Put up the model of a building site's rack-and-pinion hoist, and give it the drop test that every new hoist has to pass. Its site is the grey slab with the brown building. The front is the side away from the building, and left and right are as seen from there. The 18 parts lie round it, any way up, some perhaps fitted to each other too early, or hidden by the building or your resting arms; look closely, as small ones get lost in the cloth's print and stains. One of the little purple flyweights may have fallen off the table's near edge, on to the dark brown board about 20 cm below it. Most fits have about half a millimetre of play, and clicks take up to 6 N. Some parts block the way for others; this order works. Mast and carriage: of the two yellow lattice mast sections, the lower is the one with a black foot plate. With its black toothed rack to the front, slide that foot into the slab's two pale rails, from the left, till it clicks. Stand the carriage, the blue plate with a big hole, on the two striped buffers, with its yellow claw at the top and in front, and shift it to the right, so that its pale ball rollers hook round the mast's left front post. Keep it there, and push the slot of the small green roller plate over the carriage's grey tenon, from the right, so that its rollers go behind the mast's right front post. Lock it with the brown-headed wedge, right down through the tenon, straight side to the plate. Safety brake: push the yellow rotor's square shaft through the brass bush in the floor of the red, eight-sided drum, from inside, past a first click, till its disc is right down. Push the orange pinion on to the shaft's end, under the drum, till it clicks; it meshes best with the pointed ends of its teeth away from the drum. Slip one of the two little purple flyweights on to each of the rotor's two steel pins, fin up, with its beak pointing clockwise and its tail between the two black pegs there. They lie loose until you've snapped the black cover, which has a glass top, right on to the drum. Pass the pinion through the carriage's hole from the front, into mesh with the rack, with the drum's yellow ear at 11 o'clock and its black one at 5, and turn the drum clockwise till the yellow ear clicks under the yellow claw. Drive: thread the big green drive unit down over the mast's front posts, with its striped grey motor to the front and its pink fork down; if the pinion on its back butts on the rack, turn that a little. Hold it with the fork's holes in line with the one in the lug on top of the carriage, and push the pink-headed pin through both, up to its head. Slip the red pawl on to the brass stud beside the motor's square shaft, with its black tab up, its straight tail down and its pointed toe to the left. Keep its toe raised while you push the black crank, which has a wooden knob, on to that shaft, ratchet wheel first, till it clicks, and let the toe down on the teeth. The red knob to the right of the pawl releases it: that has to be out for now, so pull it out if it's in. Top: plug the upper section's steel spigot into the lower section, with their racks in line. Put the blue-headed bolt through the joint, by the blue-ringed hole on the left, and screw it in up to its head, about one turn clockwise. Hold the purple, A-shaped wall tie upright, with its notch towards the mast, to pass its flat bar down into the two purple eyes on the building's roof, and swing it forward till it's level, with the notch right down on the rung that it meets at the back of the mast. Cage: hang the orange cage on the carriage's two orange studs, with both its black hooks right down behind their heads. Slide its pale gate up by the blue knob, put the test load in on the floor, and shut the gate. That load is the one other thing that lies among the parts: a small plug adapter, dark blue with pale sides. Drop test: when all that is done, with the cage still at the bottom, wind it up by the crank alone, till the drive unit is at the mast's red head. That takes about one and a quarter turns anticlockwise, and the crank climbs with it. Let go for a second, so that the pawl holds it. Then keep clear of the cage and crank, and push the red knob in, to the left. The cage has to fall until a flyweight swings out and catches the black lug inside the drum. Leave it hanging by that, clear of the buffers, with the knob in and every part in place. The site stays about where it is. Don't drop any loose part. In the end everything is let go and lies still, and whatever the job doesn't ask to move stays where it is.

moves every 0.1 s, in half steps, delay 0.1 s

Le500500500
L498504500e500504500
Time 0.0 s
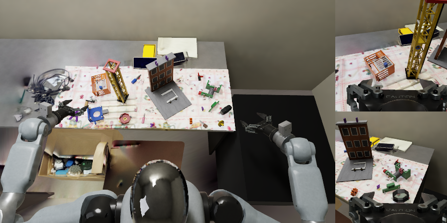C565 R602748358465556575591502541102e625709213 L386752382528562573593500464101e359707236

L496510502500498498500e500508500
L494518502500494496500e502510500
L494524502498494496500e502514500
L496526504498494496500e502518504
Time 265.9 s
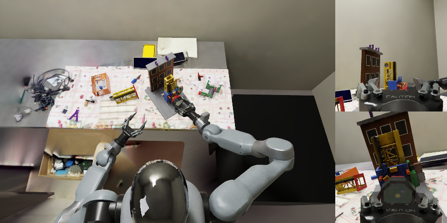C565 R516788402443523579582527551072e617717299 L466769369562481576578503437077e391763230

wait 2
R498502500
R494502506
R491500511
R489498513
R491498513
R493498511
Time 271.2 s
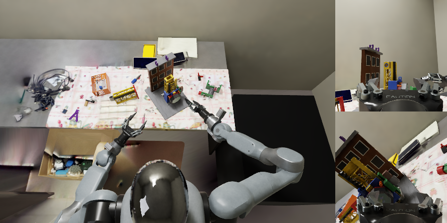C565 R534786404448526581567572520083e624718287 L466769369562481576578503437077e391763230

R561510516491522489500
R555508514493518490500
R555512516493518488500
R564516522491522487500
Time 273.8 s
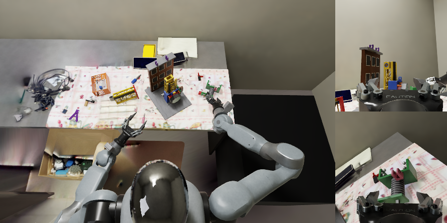C565 R572797419499550587582550472078e622716291 L466769369562481576578503437077e391763230

R502518528502500500475
R505516520500500498493
R505512516
R501510514
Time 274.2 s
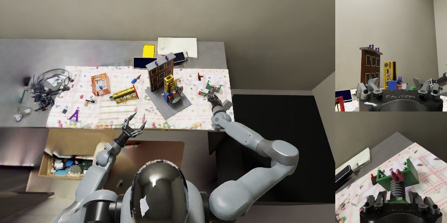C565 R572800424500550587582550472049e620718295 L466769369562481576578503437077e391763230

R501508514
R501508512
R499508512
R501508512
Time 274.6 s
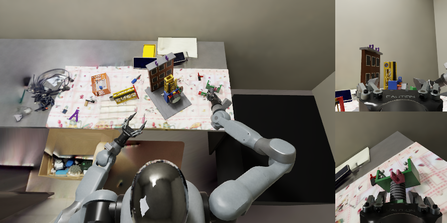C565 R572802426500550587582549472049e618719297 L466769369562481576578503437077e391763230

R501506510
R500504504
hold
hold
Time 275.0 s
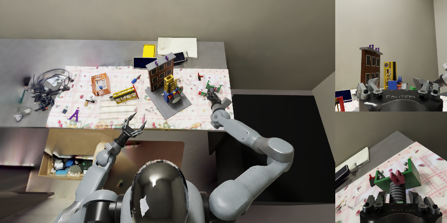C565 R572803428500550587582549472049e617720298 L466769369562481576578503437077e391763230

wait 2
R500500500500500502460
R500498500500500502460
R502500500500500500462
R502502500500500498467
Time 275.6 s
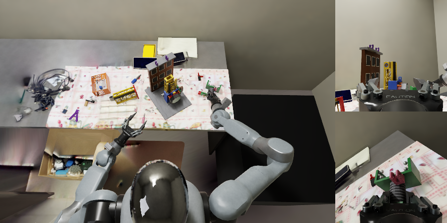C565 R571803428500550587582550472034e617720298 L466769369562481576578503437077e391763230

R502502500500500500467
R504502500500500500467
R504502498
hold
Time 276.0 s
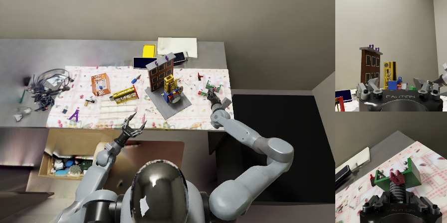C565 R571803428499549587582550472034e617720298 L466769369562481576578503437077e391763230

hold
R504502498
R504502498
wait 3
R502478498498500498490
R502456494498500496490
R499440484493496482490
R492440472486492471490
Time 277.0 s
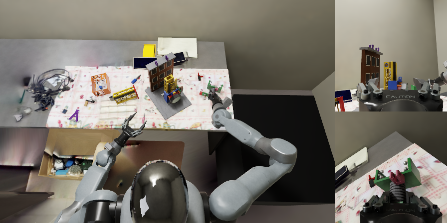C565 R574800426502553585584545470034e619717297 L466769369562481576578503437077e391763230

R490442469484490469490
R490446471484490471490
R492452472484490471490
R492456476484490469490
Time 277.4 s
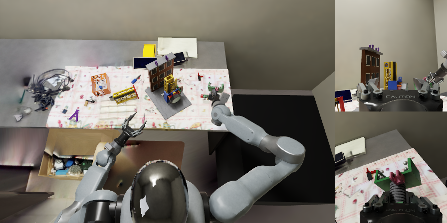C565 R574791418511563577593520470034e621709297 L466769369562481576578503437077e391763230

R493462478484492469490
R491466481486492469490
R489470483484490469490
R493474482484490469490
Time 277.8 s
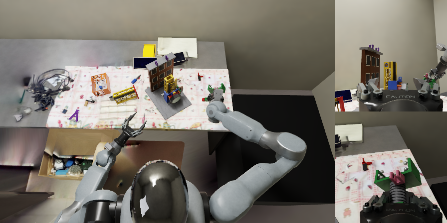C565 R575786412523569569596494474034e619704300 L466769369562481576578503437077e391763230

R493476486484490469490
R493482486482490467490
R493484490484492467490
R497486492484492469490
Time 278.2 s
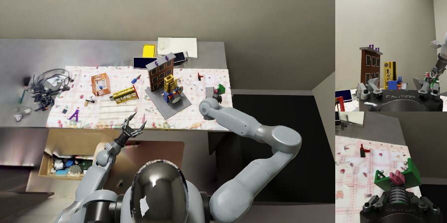C565 R575784407536571561593467484034e615701307 L466769369562481576578503437077e391763230

R497490492482492469490
R500490494484492467490
R498492494484492467490e449456547
R500496494482492467490e443446550
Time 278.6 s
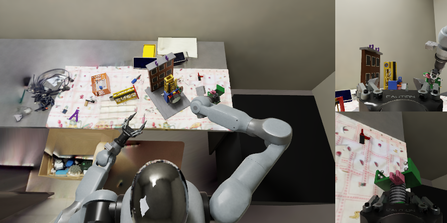C565 R575784403549569553584445495034e607698315 L466769369562481576578503437077e391763230

R506490500484490465490
R506494500484492467490
R504502496484492467490e433468543
R502502498484492467490e423462543
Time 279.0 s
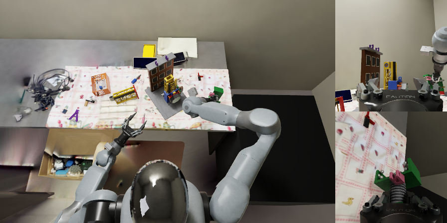C565 R576784401562563547568427509034e597692323 L466769369562481576578503437077e391763230

R510504493490494477490
R513506491497498488490
R511512487e477476510
R505514488e469466512
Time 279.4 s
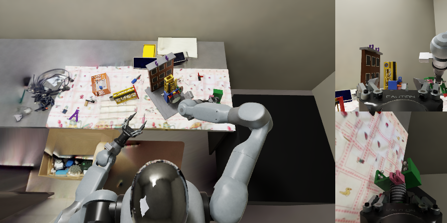C565 R578787398568558545558420516034e588688328 L466769369562481576578503437077e391763230

R504500496500498496490
R506500496
R504504496500498496490e470474508
R502506494e461466513
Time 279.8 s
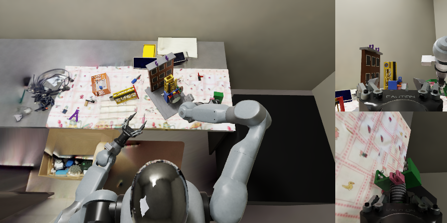C565 R579790396569557544556419517034e584685329 L466769369562481576578503437077e391763230

R504498498
R504496502
R500496502e476480506
R498494504e476480506
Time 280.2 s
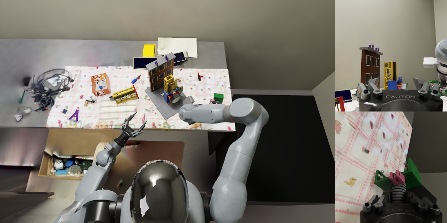C565 R580792394569557544556419517034e580681331 L466769369562481576578503437077e391763230

R498488506
R498492506
R498494504
R498494504
R498494504
R498494504
R498494504
R498496504
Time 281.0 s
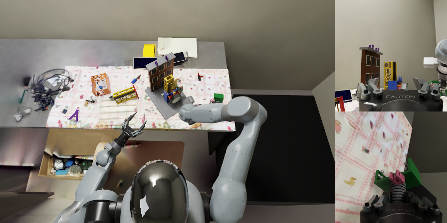C565 R580791395569557545555418517034e578679331 L466769369562481576578503437077e391763230

R498498502
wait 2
R500504502
R500510502
R500516502e463486510
R500518500e453482511
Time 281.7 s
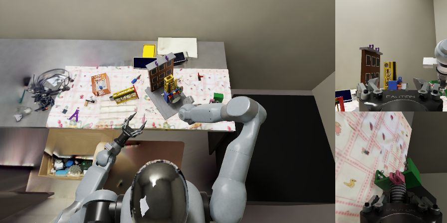C565 R579792395569557545556419517034e577679331 L466769369562481576578503437077e391763230

R502500506
R504500502
hold
hold
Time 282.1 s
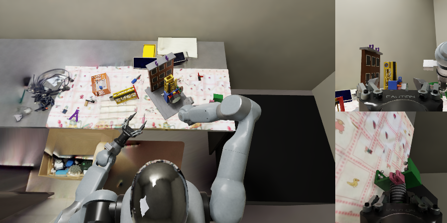C565 R579794395569556545555418517034e572677333 L466769369562481576578503437077e391763230

R500500500500500500514
R500500500500500500512
R500500500500500500510
Re488492501
Re488492501
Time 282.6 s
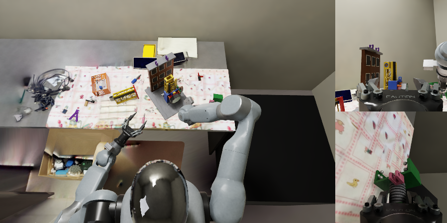C565 R579793395569556545555418517044e571677333 L466769369562481576578503437077e391763230

hold
hold
hold
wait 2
R479484487500500500517
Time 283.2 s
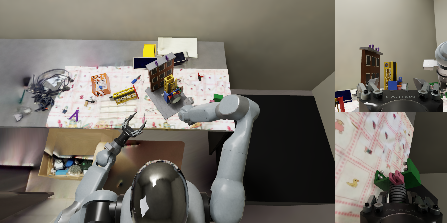C565 R579793395569556545555418517044e570676333 L466769369562481576578503437077e391763230

R458466473500500500517
R442458470500498500512
R444458470
R464472478509498513500e503462486
